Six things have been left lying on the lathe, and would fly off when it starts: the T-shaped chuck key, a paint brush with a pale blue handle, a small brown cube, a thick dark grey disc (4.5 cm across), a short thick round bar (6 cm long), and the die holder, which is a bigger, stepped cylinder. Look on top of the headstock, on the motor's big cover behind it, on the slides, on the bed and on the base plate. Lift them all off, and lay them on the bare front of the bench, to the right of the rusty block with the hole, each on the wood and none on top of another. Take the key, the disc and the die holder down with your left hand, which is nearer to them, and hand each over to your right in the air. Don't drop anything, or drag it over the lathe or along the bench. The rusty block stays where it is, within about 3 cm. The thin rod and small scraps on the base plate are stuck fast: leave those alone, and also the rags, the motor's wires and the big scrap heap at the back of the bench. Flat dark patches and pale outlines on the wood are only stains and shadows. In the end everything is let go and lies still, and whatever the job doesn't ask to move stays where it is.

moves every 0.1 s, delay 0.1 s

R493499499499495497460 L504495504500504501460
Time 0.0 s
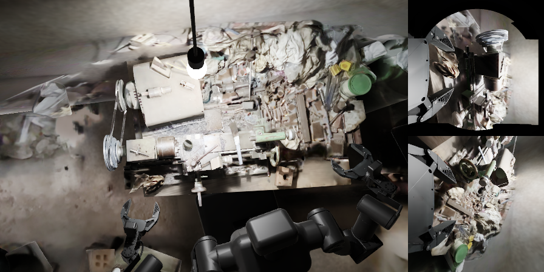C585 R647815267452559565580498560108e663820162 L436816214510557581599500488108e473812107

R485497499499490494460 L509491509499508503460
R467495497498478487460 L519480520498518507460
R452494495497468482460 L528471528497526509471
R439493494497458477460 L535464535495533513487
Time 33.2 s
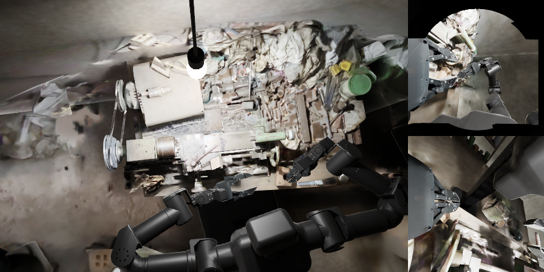C585 R601840230470577443443533575006e685781207 L555807230594523526527499404047e430764165

R550533502519515479495 Le500504497
R554534500517517483495e505496434 Le500504497
R556533500517516485495e502484431
R560534499516516486495
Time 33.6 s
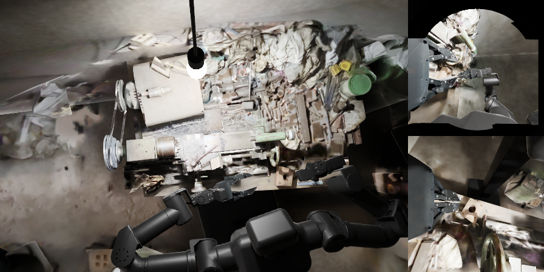C585 R622854234486596476470519593006e687788184 L555807230594523526527498404047e430765165

R558534498515515489495
R544535497511511493495
R530535496506508495495
R513530495502504498495e499496496
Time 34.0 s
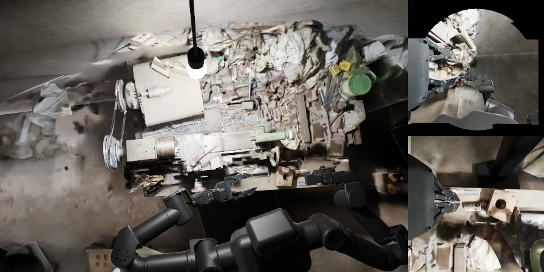C585 R642867236497600498489501599006e684784162 L555807230594523525527498404047e430765165

R504525495
R501517497
R501512499
R500506501
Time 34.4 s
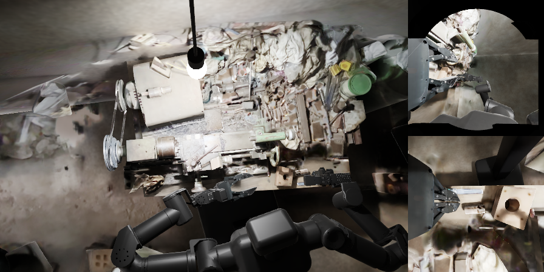C585 R644876234498600499491501600006e684783162 L555807230594523525527498404047e430765165

R500503502
R500501502
R501501502
hold
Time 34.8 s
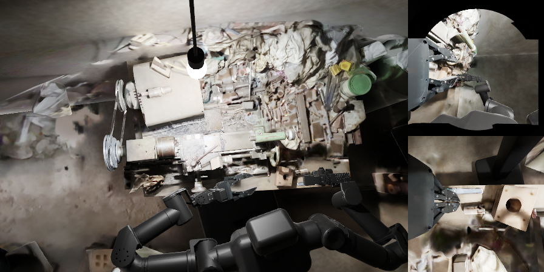C585 R644877234498600499491501600006e684784162 L555807230594523525527498404047e430765165

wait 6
R500500500500500500514 L496497504501501503516
R500499500500500500512 L492494509502503505516
R499496500500500500510 L481484523505506510513
R499493500 L472480533506508515505
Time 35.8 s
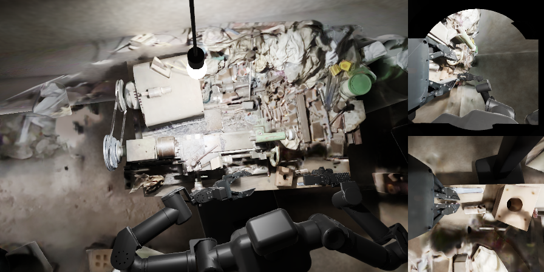C585 R644877234498600499491501600015e684784163 L553806231594528522523499403061e430762165

R495481501499496501500 L462471544508508521500
R490471500498493502500 L457468547507508524500
R472460504497482504500 L454466551506506525500
R456454504495473507500 L452469550504504526500
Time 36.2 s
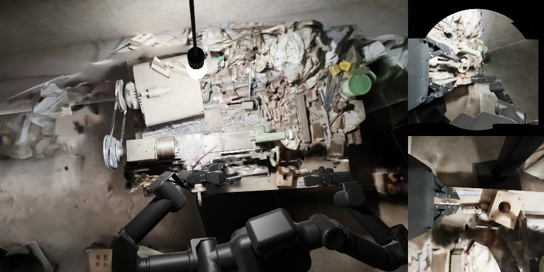C585 R640869234495600495482504598016e684783164 L537797246584553512508509401063e434747171

R449451509497469508540 L451473549504503526500
R448452509499469508540 L450476550504501525500
R446453508500469508532 L448482549503499524500e523475525
R446453507500470507514e504482570 L447487548503498523500e522482526
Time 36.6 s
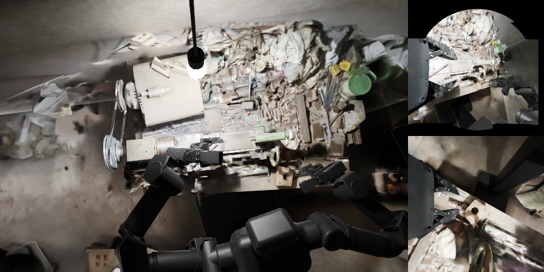C585 R619851234487598484442506582049e688782181 L517788265559580511499514401063e444730180

R446454507503471507500e498473573 L448494547503497521500
R446456508505472507500 L447499546504496520500
R445458508506475506500 L445504545504494518500
R444459510508477505500 L445507544504494516500
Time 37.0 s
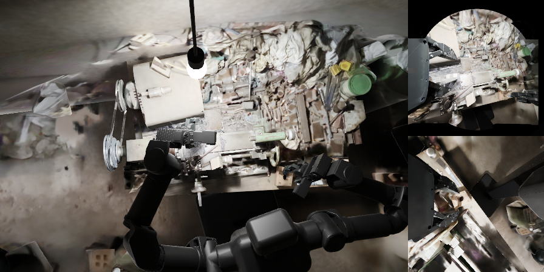C585 R596833235484596479415497553058e685772209 L495785284532593517498519402063e452725190

R443462511509478504500 L444509543504493515500
R441465513509479503500 L444510543504492514500
R439467513509481502500 L444510542504491514500
R438469513508483501500 L444510542505490513500
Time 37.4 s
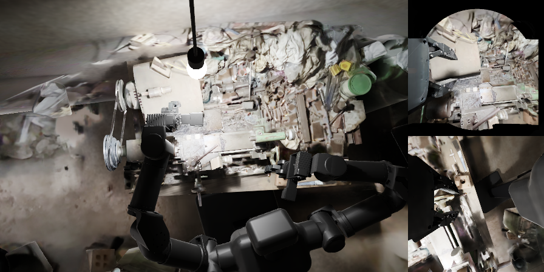C585 R572818239483597485404487525058e670752234 L472788301509596525503525403063e458726199

R437470512508484500500 L444511541506490512500e509520527
R435472512508484500500 L444511540506490512500e509524528
R434475511508485499500 L461513531505492508500
R434478511508486499500 L475513523504495505500
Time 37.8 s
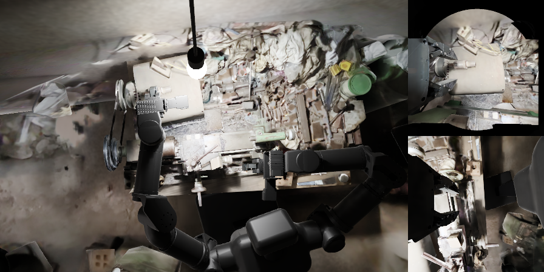C585 R546806244485599492401485501058e644737248 L450792317489594533512534407063e461732209

R433482510509487499500 L487511512502498503500
R432487509510487498500 L494509506
R446496505508490498500 L498504502
R461503503505494499500 L499501501
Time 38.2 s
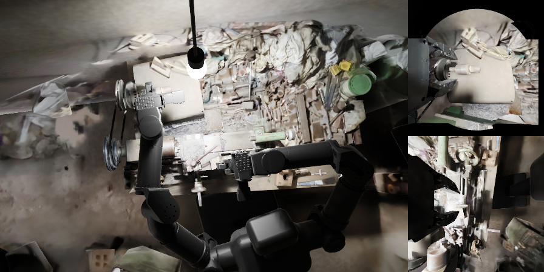C585 R520800249488599503402489481058e617731253 L445796322485593535513537408063e463736213

R481506502502497499500
R494508499
R500505500
R501503500
